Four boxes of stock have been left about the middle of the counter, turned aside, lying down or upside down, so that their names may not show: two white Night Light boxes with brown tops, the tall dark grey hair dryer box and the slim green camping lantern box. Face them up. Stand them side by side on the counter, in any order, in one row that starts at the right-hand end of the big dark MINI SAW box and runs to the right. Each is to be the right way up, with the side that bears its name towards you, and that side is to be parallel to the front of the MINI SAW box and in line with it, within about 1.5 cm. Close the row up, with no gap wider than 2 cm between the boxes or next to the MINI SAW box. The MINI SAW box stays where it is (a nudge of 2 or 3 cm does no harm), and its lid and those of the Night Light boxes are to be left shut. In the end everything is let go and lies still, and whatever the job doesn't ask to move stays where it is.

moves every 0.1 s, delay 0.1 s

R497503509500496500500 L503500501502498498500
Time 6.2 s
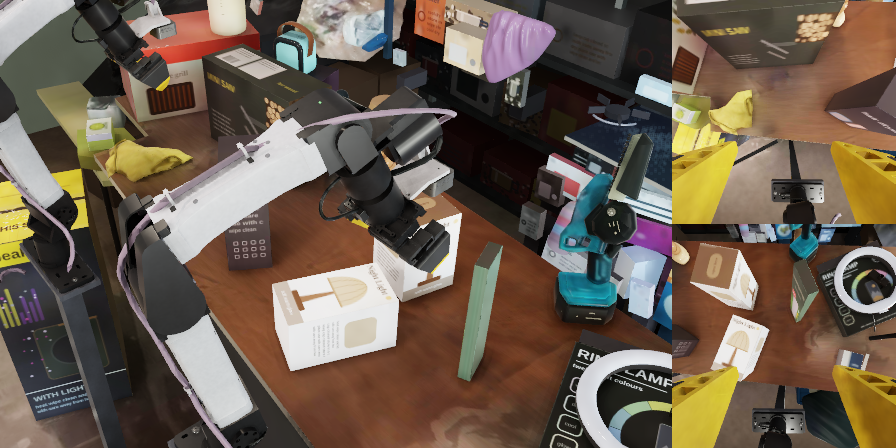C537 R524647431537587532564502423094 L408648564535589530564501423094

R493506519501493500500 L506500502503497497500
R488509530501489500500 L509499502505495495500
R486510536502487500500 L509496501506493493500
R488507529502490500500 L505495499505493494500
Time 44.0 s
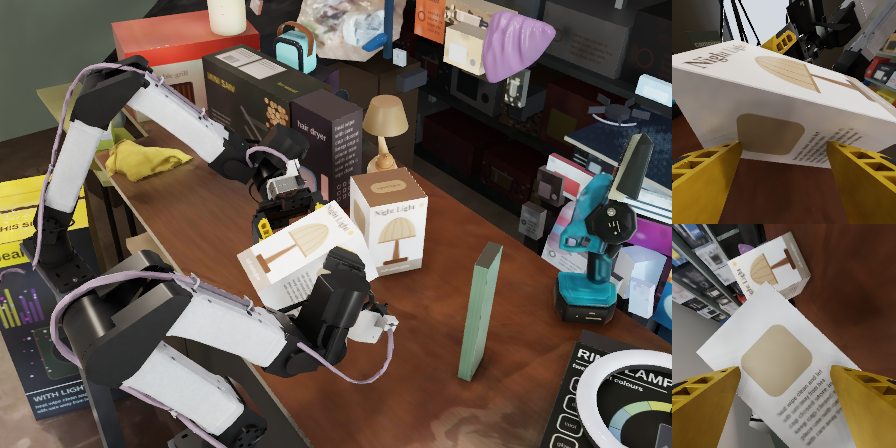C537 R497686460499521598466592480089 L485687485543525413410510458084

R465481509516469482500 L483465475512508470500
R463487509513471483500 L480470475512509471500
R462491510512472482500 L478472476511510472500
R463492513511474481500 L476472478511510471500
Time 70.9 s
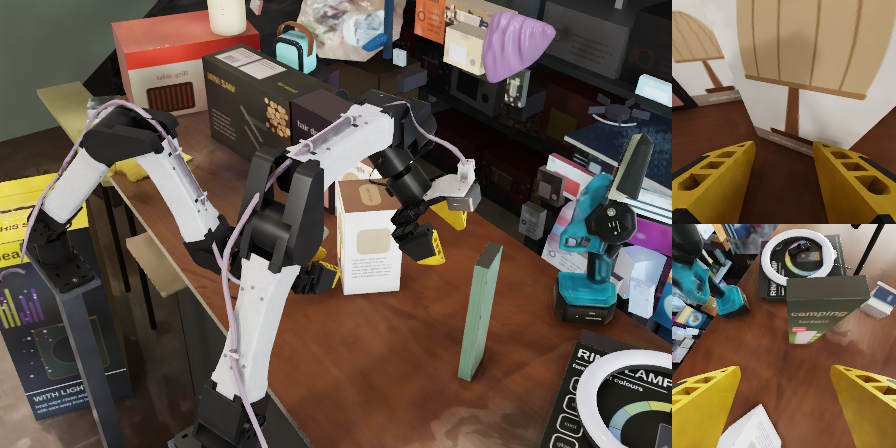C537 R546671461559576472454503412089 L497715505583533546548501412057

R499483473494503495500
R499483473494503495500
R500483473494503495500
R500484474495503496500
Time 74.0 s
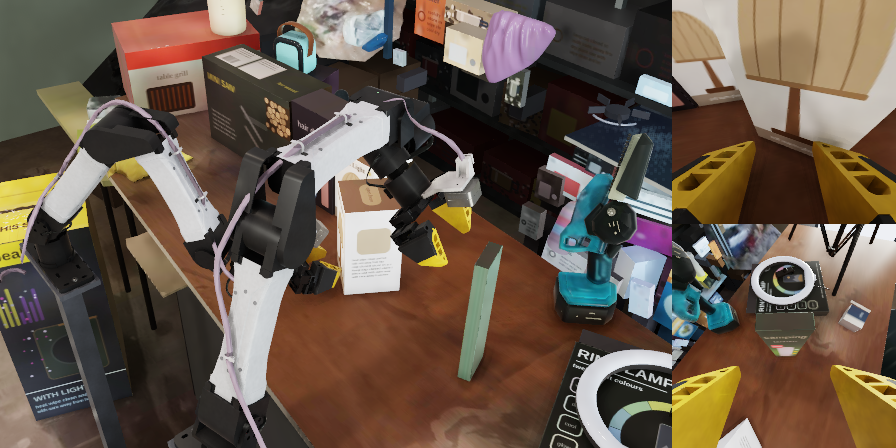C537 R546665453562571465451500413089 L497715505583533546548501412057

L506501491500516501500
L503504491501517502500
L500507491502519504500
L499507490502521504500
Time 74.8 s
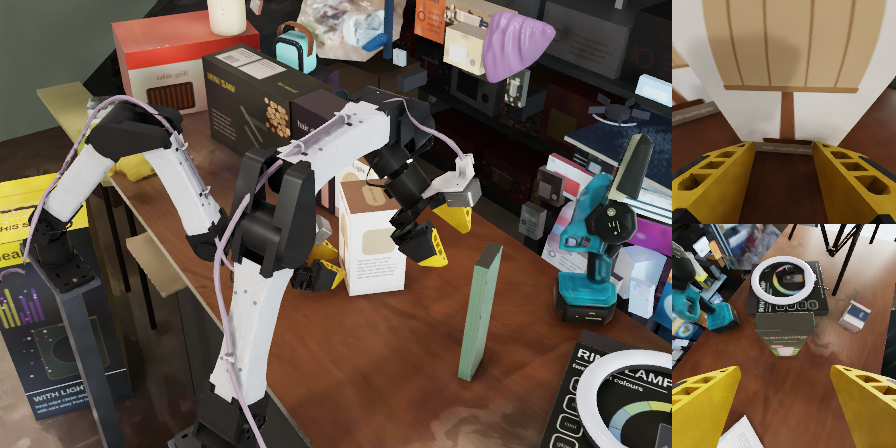C537 R546665453561571465451499413089 L501716505592534520521500402057

L500498504501504500500
L502497503500497500500
L504496504500491500500
L507495506500486499500
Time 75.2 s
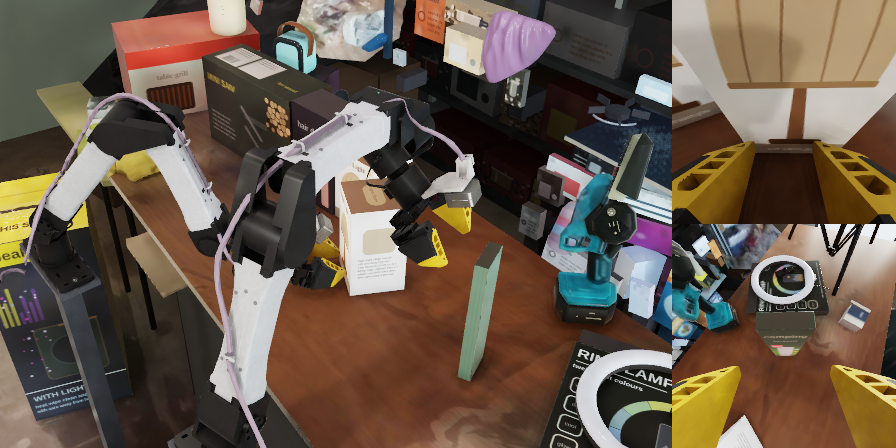C537 R546665453561571465451499413089 L502717507591535520521501402057

L513494503500484497500
L517497498499483498500
L518500495499483499500
L517500496499483498500
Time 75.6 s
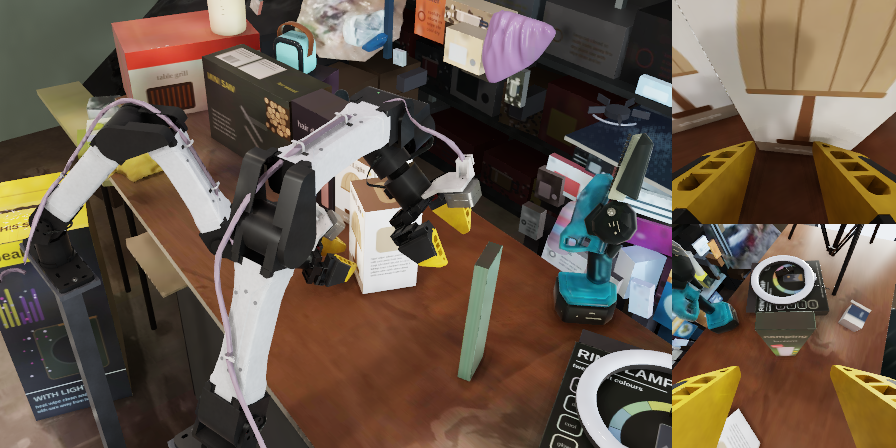C537 R546665453561571465451499413089 L508715508587535535537502407057

L516500498499483497500
L516501499499483497500
L515501500498484498500
L514501500498485497500
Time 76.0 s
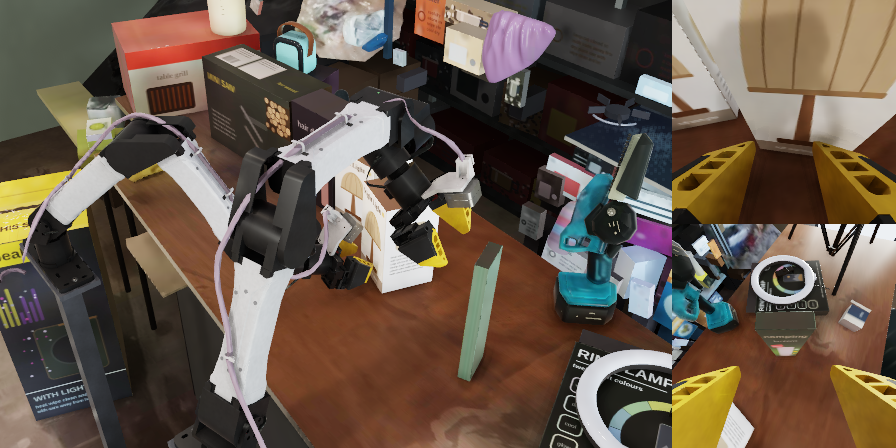C537 R546665453561571465451499413089 L514715508580534549551502414057

L514500500498485497500
L513501500499486497500
L513501499499487497500
L514502499499488498500
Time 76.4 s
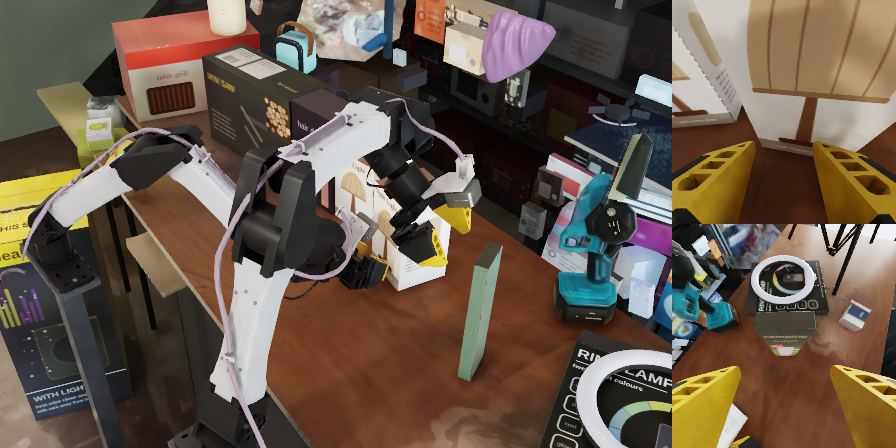C537 R546665453561571465451499413089 L520714509573534560563502422057

L517503502499491499500
L519503504500494498500
L513504502500497499500
L511505505500500500500
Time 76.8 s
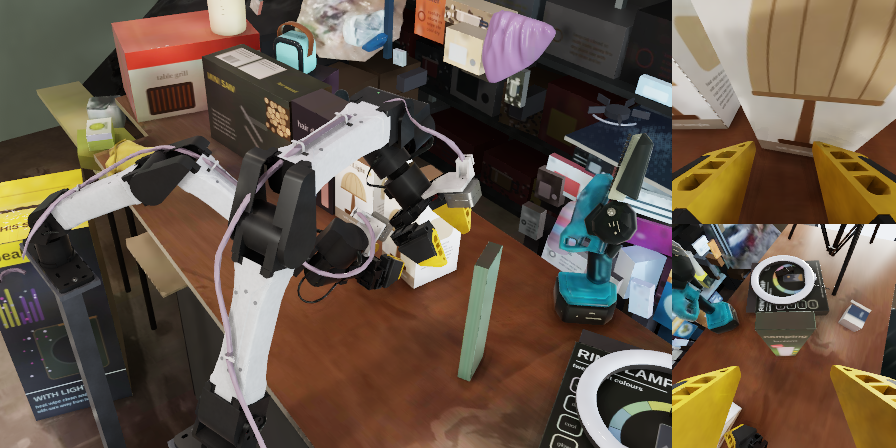C537 R546665453561571465451499413089 L526714509569533564568501426057

L510505508
L511506510500502501500
L509507509
L507508509500503502500
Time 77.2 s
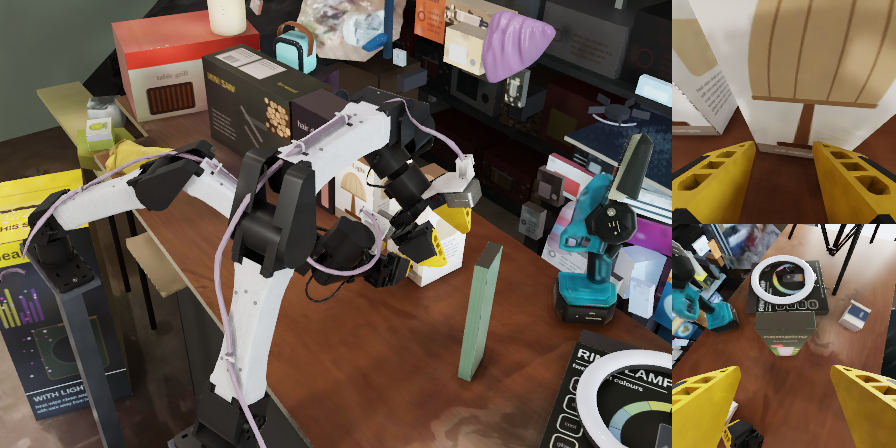C537 R546665453561571465451499413089 L529713511570533564568500426057

L506508509501503502500
L506508509501503502500
L506508510501502502500
L505508509
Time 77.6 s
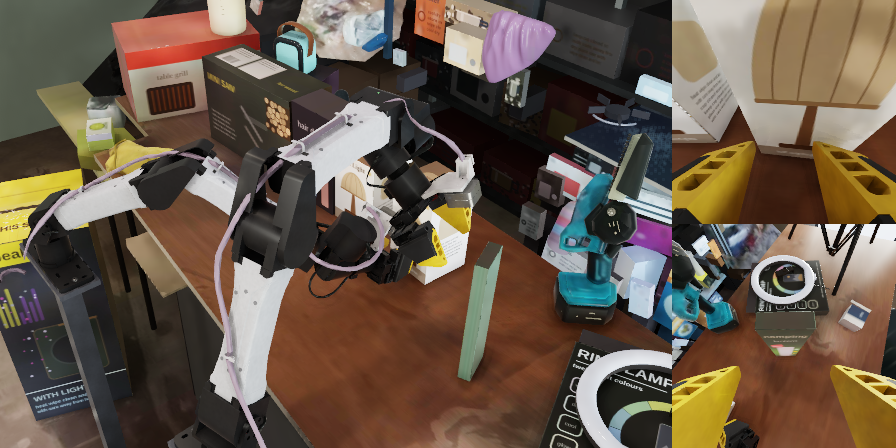C537 R546665453561571465451499413089 L530713513571533563567500425057

L503508507
L501508506500500501500
L501508505
L501508505
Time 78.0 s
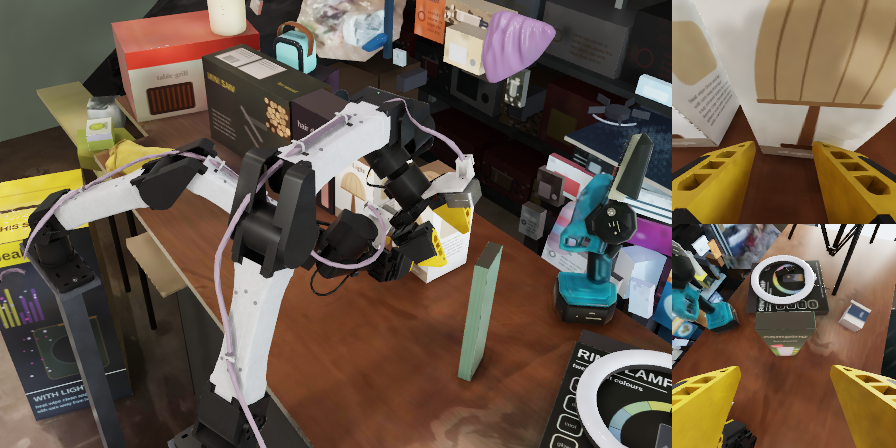C537 R546665453561571465451499413089 L530713514571533563567500425057

L501508504
L501508504
L501508505
L501507504
L501505502
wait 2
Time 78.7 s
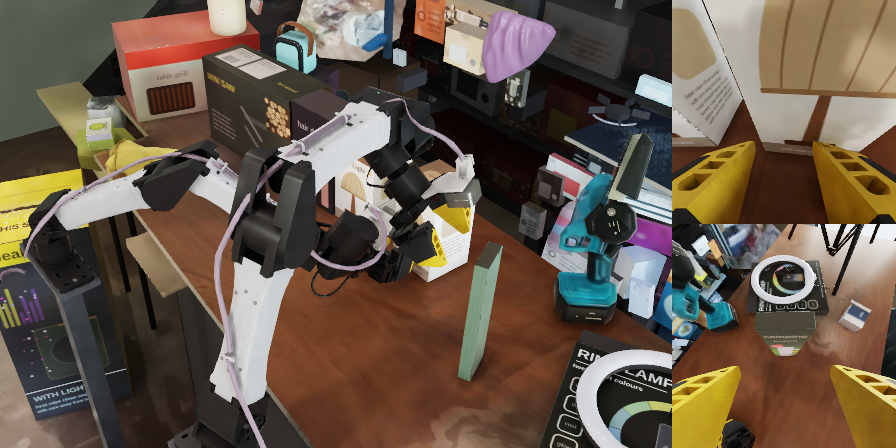C537 R546665453561571465451499413089 L530715515570533563567501426057

L501499498
L501499498
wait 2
L500499498500504500509
L499498498500507500509
L496500497501511501518
L491501498501514504514
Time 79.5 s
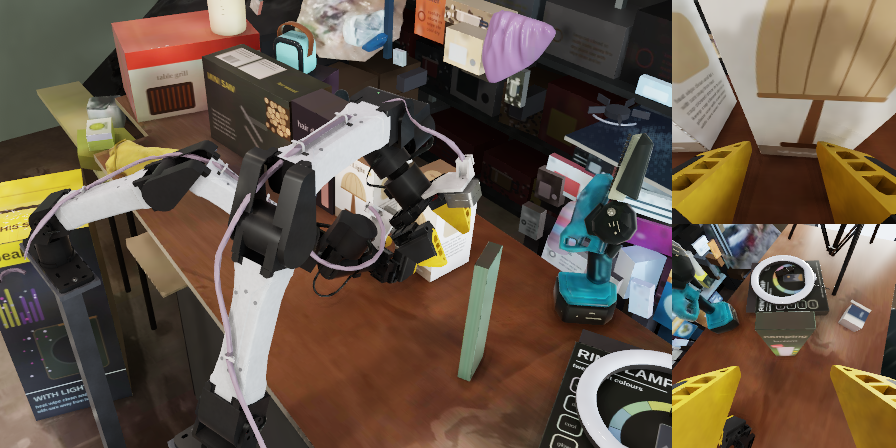C537 R546665453561571465451499413089 L531717515574532559563499422072

L493490496501516503516
L498474494500517500511
L500471494501517499508
L501474494501517499500
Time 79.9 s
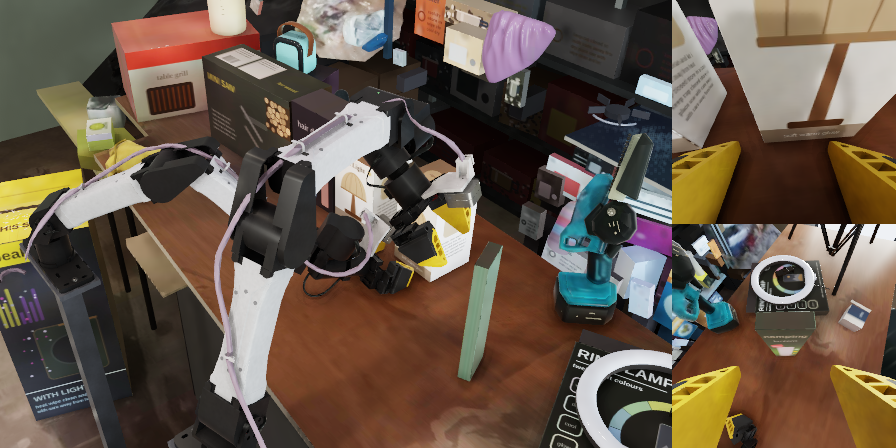C537 R546665453561571465451499413089 L530720515581534548551501414090

L501479495501515499500
L501481495501514500500
L501479494500513499500
L503476493500512498500
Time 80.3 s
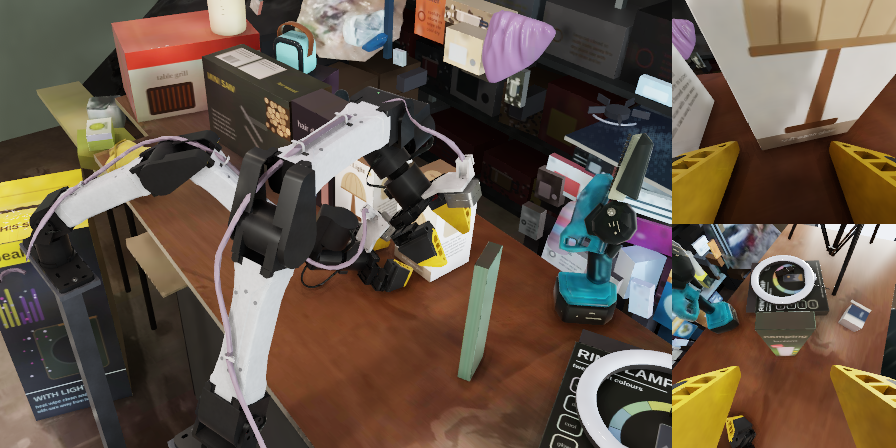C537 R546665453561571465451499413089 L531721516586535537539502408091

L504474493500511498500
L505473493500510497500
L505473491500507497500
L506472489500504497500
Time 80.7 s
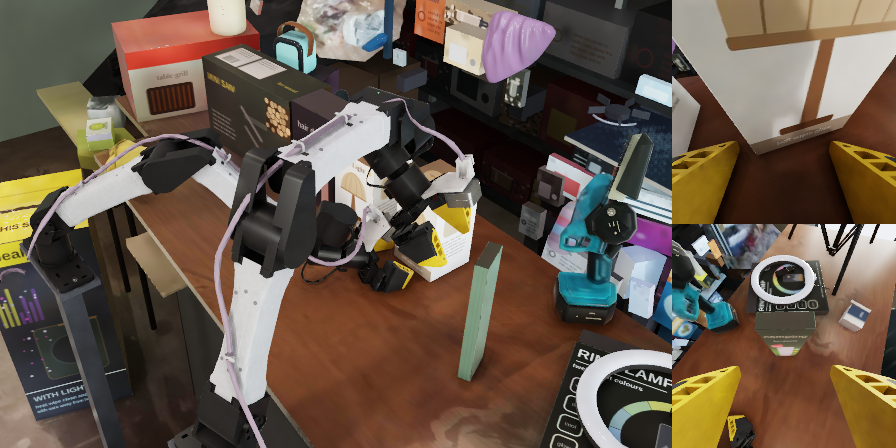C537 R546665453561571465451499413089 L532721515588536530531502405091

L506471487499502496500
L507471485499502496500
L505474485499502496500
L504477484499502497500
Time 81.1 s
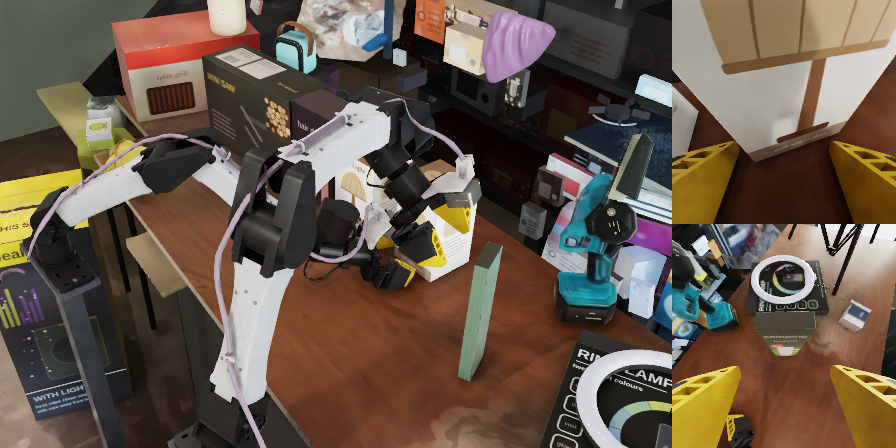C537 R546665453561571465451499413089 L534719515589535530531502405091

L504480482499502497500
L504480481499502497500
L503482482499502497500
L501485485
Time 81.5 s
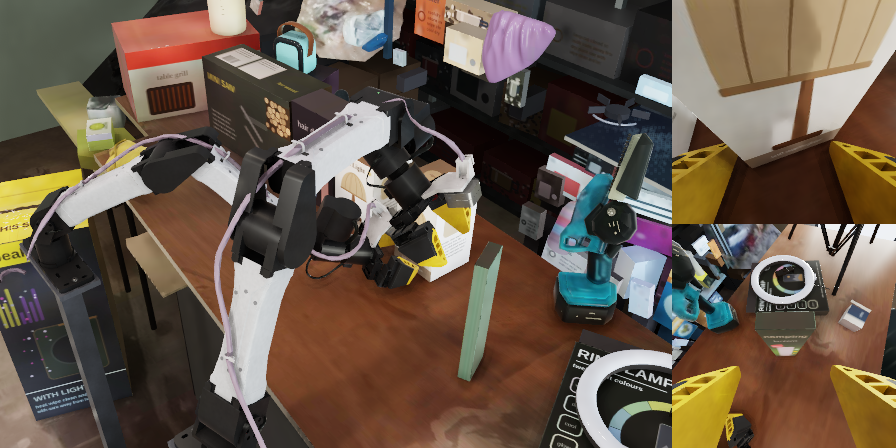C537 R546665453561571465451499413089 L535717514589534529530501405091

L501486487
L500487488
L500486488
L500487489
L501487490
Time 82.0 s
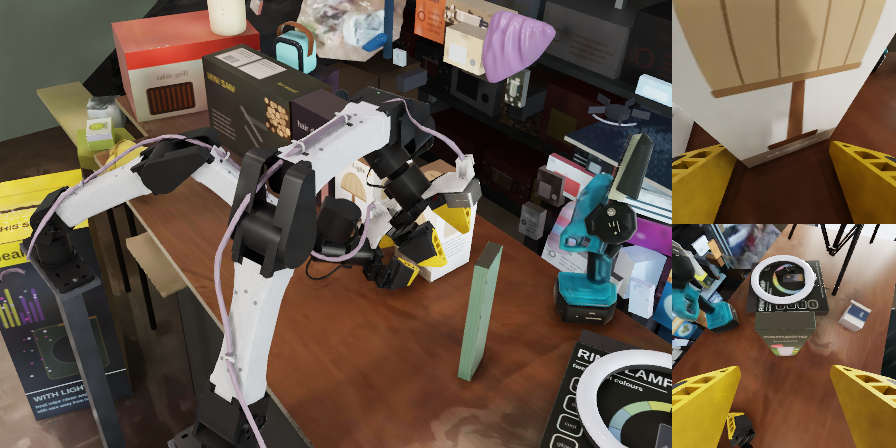C537 R546665453561571465451499413089 L535717513589535529530502405091

L501487492
L501487496
L501487499
L501489501
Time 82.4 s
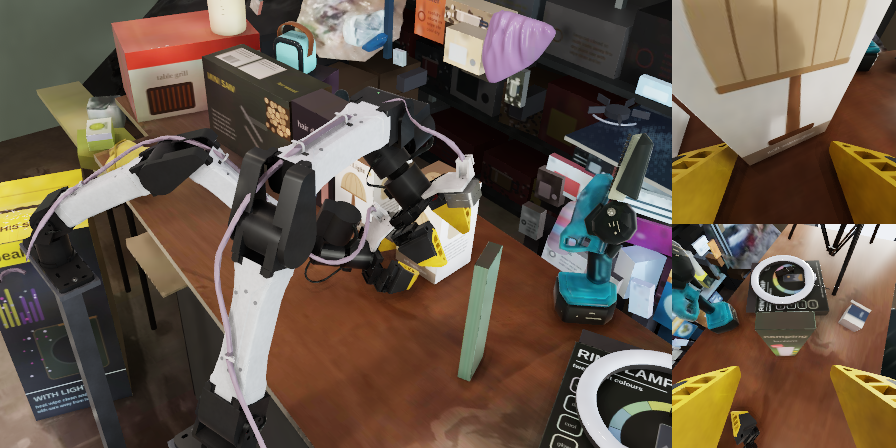C537 R546665453561571465451499413089 L535716510590534528529501404091

L501492502
L500498502
L500503502
L499504502
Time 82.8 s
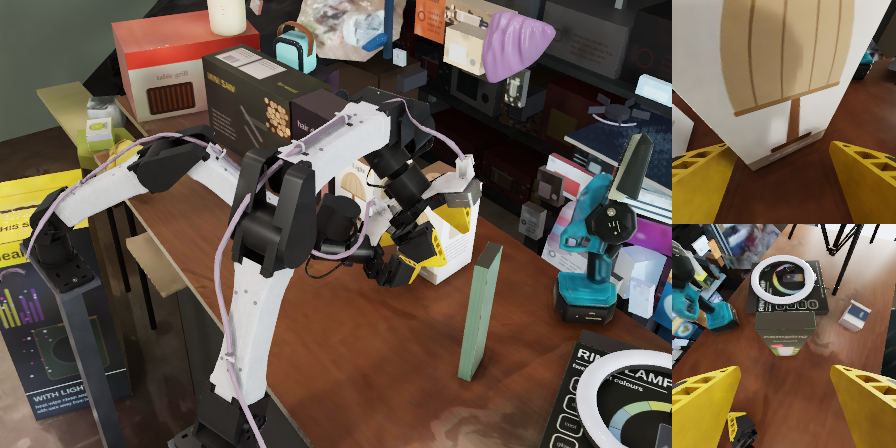C537 R546665453561571465451499413089 L535713510590533528529500404091

L499504502
L499504503
L499504502
L499504501
L499504501
L499504501
L499504500
L499504500
L499504500
L499504500
R507502496 L491503498
R515504491 L483502495
R522507486 L475499495
R525507482 L474490492499500501500
